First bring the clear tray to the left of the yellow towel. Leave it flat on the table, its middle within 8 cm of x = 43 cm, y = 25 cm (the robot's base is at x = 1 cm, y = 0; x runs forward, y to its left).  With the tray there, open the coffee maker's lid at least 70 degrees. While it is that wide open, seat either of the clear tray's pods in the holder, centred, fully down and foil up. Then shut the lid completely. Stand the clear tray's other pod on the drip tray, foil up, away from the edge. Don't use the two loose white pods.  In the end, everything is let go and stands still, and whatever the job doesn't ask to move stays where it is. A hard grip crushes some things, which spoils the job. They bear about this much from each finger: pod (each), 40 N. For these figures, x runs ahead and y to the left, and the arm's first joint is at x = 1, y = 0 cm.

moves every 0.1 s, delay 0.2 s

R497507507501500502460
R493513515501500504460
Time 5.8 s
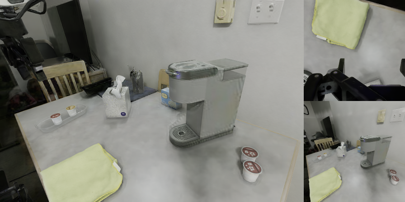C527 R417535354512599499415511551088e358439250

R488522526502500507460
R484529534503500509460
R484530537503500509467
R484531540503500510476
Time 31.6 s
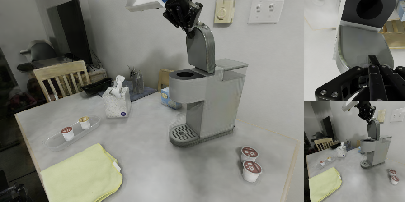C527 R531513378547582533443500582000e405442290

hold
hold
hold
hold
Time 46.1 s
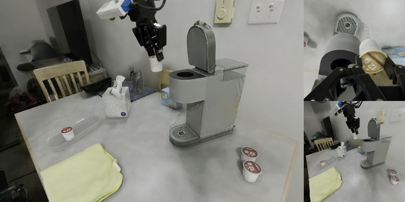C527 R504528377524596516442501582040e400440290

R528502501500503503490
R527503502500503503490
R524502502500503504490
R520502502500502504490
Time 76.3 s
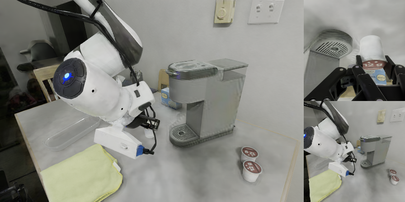C527 R496584364533574558414499550040e410449303

R547517509498503500490
R546520514
R543521518
R538520518
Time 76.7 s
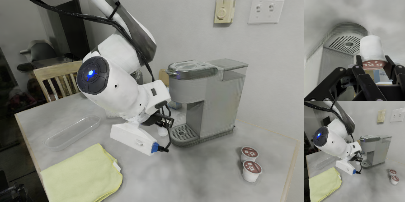C527 R508585366537574556417499555040e415454307

R535520518
R531520516
R528519514
R525518512
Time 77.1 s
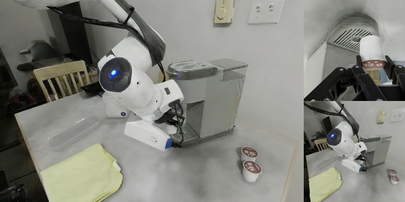C527 R516587371537574556417499556040e419459311

R521516509
R518517507
R516518506
R515519505
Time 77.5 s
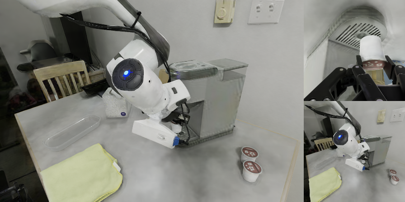C527 R520588375537574556417499556040e421463314

R514519505
R514519505
R512517503
R511515502
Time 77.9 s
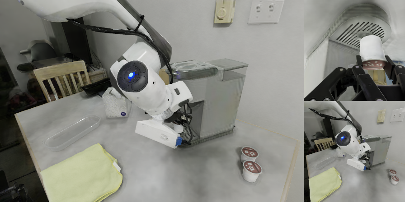C527 R523590377537575556417499556040e423466315

R509514501
R508512500
R508512500
R507512500
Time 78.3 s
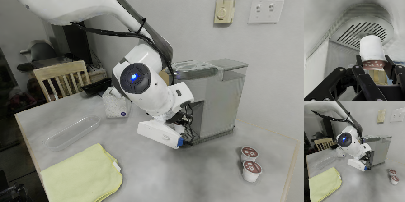C527 R523591377537575555417499556040e424467316

R506511500
R505508500
R503505501
hold
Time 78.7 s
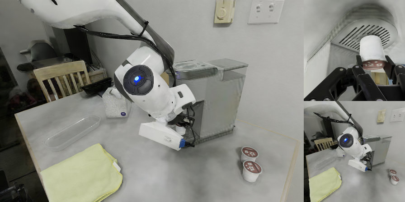C527 R525594377537575555417500556040e425468316

hold
R498499500
R498499499
R498499499
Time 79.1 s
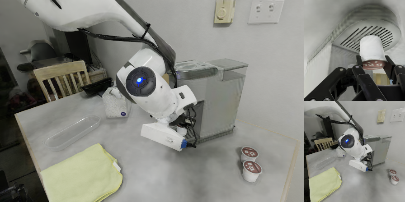C527 R526594377537575554417500556040e426470317

R498499499
R498499499
R498499499
R498499499
R498499499
R498499499
R498499499
R498499499
R498499499
R498499499
R498499499
R498499499
R498499499500500500526
R499499500500500500526
R499499500500500500526
R500499501500500500519
R500498502501500500510
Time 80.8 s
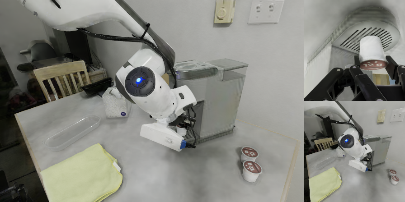C527 R525595377537576554417500556051e426469316

R501498502
R501499502
hold
hold
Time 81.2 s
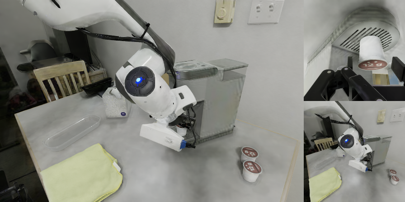C527 R525594377537576554417500556066e426469316

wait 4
R496495495
R492490488
R483480475500500500522
R475471464500500500522
R470465457500499499520
R466462454501498499510
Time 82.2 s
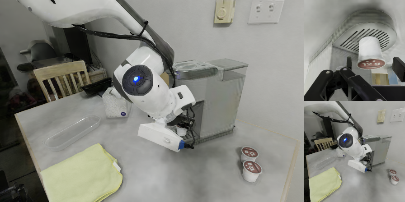C527 R523593374536576554418499557073e424466314

R469467461
R473473468
R481483479
R488491488
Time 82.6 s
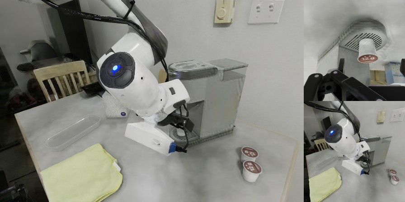C527 R517584363537576553418499558088e418456307

R494496493500498498500
R498498496500498498500
R501499497500498498500
R501498498500498498500
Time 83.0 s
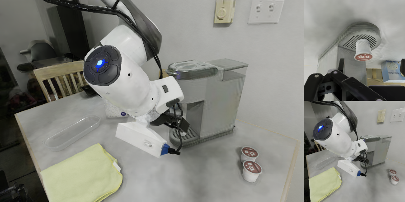C527 R513581359536576554418498557088e415452304

R502498498
R502498498
R501498498
hold
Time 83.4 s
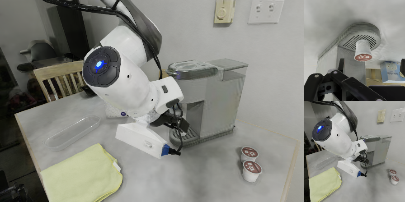C527 R513581359536576555417499556088e415452303

hold
hold
hold
hold
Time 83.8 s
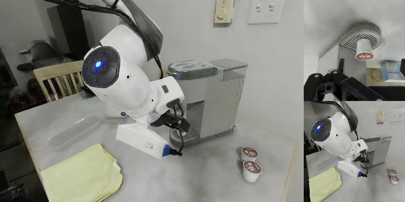C527 R513580358536575555417499556088e415451303

hold
hold
hold
hold
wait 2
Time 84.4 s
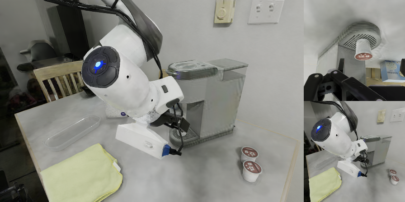C527 R513580359536575555417499556088e415451303

hold
hold
hold
hold
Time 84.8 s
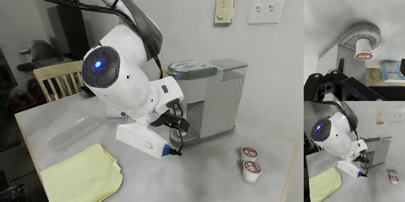C527 R513580358536575555417499556088e415451303

done
